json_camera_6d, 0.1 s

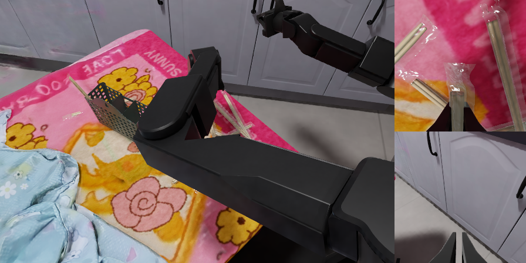R 206 -372 973, -50 -44 75, 84 -44 30, 5. L 18 -83 885, 1 57 82, 97 -19 12, 9. Camera 739, 0 -57 -82
{"right": {"position": [0.206, -0.372, 0.973], "rotation": [-0.197, -0.783, -0.590, 0.844, -0.442, 0.305], "gripper": 0.005}, "left": {"position": [0.018, -0.083, 0.885], "rotation": [-0.223, -0.800, 0.556, 0.975, -0.190, 0.118], "gripper": 0.009}}

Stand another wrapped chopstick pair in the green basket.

{"right": {"position": [0.205, -0.372, 0.974], "rotation": [-0.197, -0.783, -0.590, 0.844, -0.441, 0.305], "gripper": 0.005}, "left": {"position": [0.010, -0.082, 0.880], "rotation": [-0.227, -0.798, 0.557, 0.974, -0.185, 0.133], "gripper": 0.004}}
